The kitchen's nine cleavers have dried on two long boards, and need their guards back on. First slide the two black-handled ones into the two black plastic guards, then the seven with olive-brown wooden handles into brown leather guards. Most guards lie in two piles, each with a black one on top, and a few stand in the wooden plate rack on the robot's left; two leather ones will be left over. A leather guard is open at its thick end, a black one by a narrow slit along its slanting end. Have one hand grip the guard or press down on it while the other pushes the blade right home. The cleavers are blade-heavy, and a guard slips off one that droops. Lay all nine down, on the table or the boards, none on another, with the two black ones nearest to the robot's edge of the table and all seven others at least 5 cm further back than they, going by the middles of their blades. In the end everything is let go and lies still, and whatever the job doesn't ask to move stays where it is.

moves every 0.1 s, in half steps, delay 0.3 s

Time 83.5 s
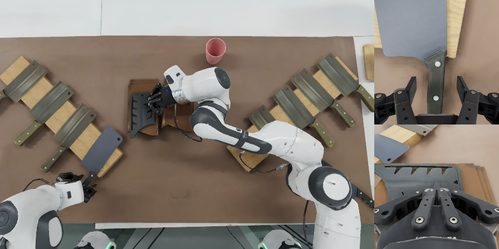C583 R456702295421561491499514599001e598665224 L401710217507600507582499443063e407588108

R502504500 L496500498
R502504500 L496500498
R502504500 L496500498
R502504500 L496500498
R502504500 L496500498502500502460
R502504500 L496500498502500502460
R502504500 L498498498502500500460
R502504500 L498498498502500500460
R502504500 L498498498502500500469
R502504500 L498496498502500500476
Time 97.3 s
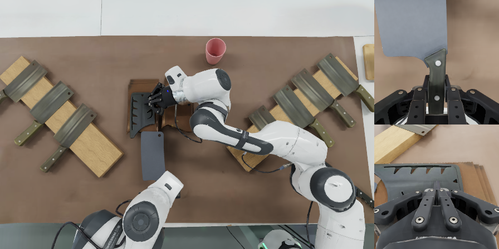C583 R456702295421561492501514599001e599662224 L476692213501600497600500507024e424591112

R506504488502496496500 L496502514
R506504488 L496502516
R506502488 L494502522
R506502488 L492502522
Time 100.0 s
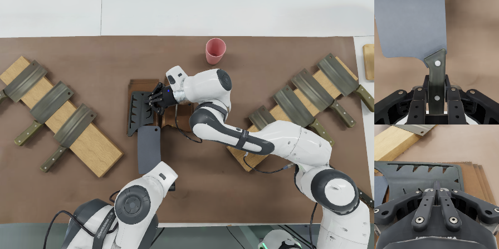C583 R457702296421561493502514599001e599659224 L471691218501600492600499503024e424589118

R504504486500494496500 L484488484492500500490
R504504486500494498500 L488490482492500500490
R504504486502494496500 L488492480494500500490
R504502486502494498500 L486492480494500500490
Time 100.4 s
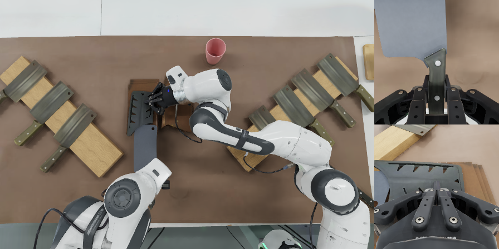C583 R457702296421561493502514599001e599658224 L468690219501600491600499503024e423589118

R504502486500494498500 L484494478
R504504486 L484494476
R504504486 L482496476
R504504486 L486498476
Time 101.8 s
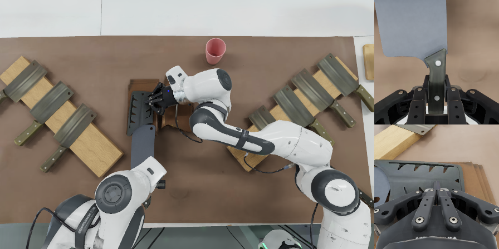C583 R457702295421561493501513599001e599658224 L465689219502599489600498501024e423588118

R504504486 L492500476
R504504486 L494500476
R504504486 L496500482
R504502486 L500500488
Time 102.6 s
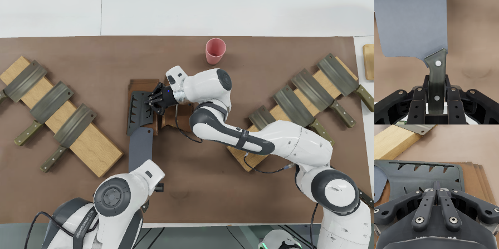C583 R457702295421561493501513599001e599658224 L463689216501599487600500502024e422589116

R504502486 L508498504
R502502486 L508498504
R502502486 L508498504
R502502486 L508498504
R504502486 L508498504
R502502486 L508498504
R504502486 L504498504
R502502486 L498498504
R502504486 L494498504502502498490
R502502486 L488498504
R502502486 L484498502502504496490
R502504486 L482498502502506496490
R502504486 L482498502502508496490
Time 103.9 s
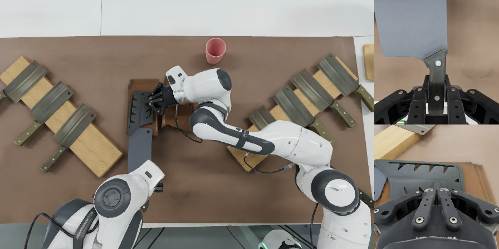C583 R457702295421561493501513599001e599658224 L463689216501599487600500503024e422589116

R502502486 L484498502502508498490
R502502486 L486500506502508498490
R502504486 L488502508502506498490
R502504486 L488502512502506498490
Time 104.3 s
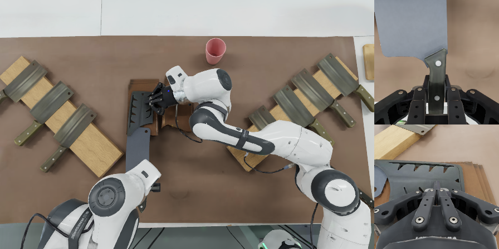C583 R457702295421561493501513599001e599658224 L461689216501599487600499502024e422589115

R502502486 L490502516
R502502486 L490504518
R502502486 L490504522
R502502486 L490506528
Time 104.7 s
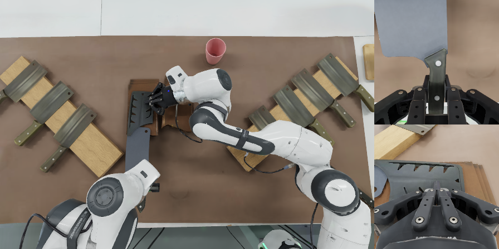C583 R457702295421561493501513599001e599658224 L461689216501599487600499501024e422589115

R502504486 L490508534
R502504486 L492510540
R502504486 L495512546
R504504486 L495512548
R504504486 L497510550
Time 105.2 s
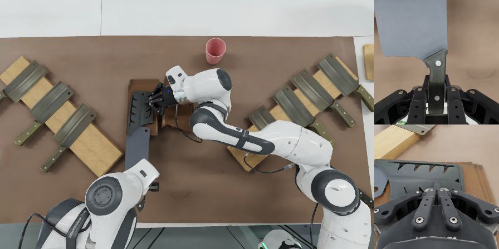C583 R457702295421561493501514599001e599658224 L460689218502599488600498501024e422589117

R504504488 L497510550
R504504488 L499510550
R504504488 L499508542
R504504488 L500506540
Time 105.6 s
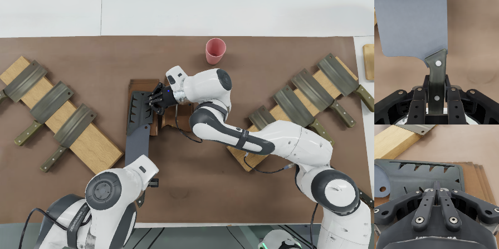C583 R457702295421561493501514599001e599658224 L460690221502599489600498501024e422588119

R504504488 L502506538
R504504488 L502506538
R504504488 L502506540
R504504488 L504506540
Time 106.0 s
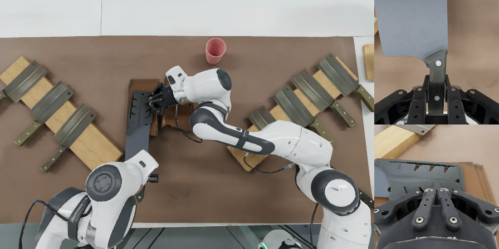C583 R457702295421561493501514599001e599658224 L459691224502599488600498501024e422587123

R504504488 L504506538
R504504488 L506504534
R504504488 L506504528
R504504488 L506502524
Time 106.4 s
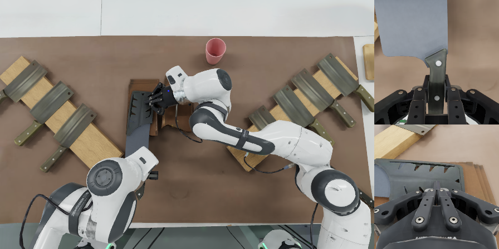C583 R457702295421561493501514599001e599658224 L459692227502599488600498500024e422586126

R504504488 L506502522
R504504488 L506502522
R504504488 L506502522
R504502488 L506502522
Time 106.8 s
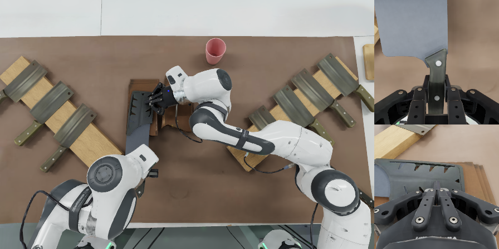C583 R457702295421561493501514599001e599658224 L459692227502599488600498500024e421586128

R504502488 L506502522
R504504488 L506502522
R504504488 L506502518
R504504488 L506500514
R504504488 L504500506
R504504488
R504504488
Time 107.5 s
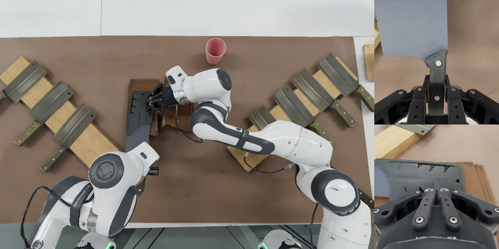C583 R457702295421561493501514599001e599658224 L459692230502599488600498500024e421585130

R504504488
R504504488
R504504488 L500504516
R504502488 L496508536500504500490
R504504488 L495514562
R504504488 L495516578498504496490
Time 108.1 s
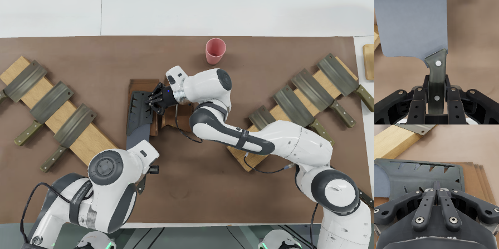C583 R457702295421561493501514599001e599658224 L459692230502599488600498499024e420585133

R504504488 L499512564496502494490
R504504488 L499512560496500494490
R504504488 L499512554496500494490
R504504486 L500510540
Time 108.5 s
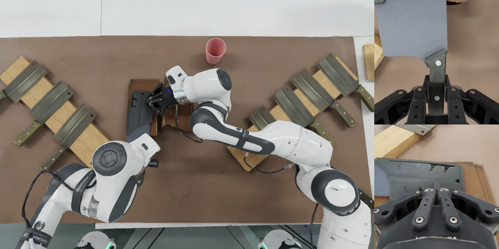C583 R457702295421561493501514599001e599658224 L458694240500599489600499496024e416584143

R504504488 L500508534
R504504488 L500508530
R504504486 L500506522
R504504486 L500506522
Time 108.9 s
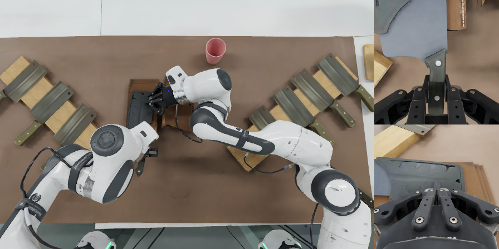C583 R457702295421561493501514599001e599658224 L458696246502599488600498496024e410583152

R504504486 L500504520
R502504486 L500504520
R502504486 L500504516
R502504486 L500504516
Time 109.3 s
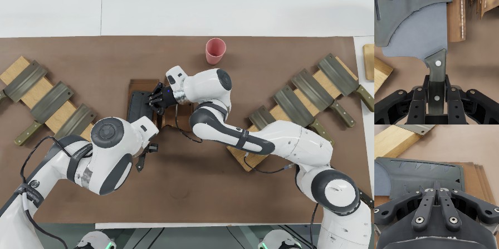C583 R457702295421561493501513599001e599658224 L458697249502599488600498496024e406584158

R502504486 L500504516
R502504486 L500504518
R502504486 L500504514
R502504486 L500502510
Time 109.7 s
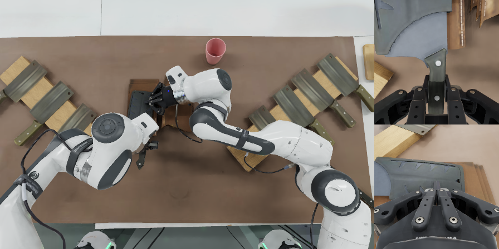C583 R457702295421561493501513599001e599658224 L458697252502599488600497496024e403584162

R502504486 L500502506
R502504486 L496502506
R502504486 L496500504
R502504486 L496500504
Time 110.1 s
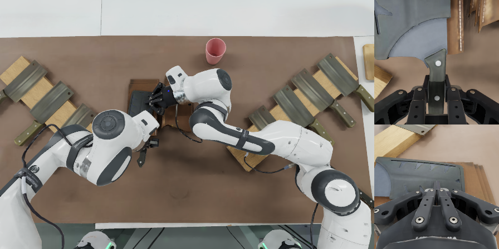C583 R457702295421561493501513599001e599658224 L459697253503599488600497497024e401585165

R502504486 L496500504
R502504486 L496500504
R502504486 L496500504
R502504486 L496500504
R502504486 L496500504
R502504486 L496500504
R502504486 L496500504
R502504486 L496500504
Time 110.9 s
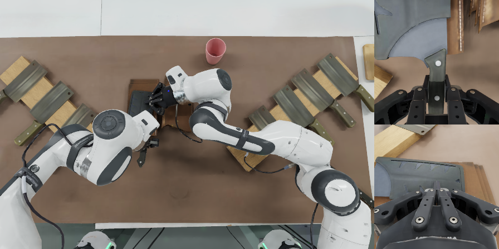C583 R457702295421561493501513599001e599658224 L458697253502599488600497497024e401585165

R502504486 L496502504
R502504486 L496502504
R504488488502498500500 L498500504
R508474488502500502500 L500500502
R510460488504502504500
R510448488504506506500
R518436490504506506500
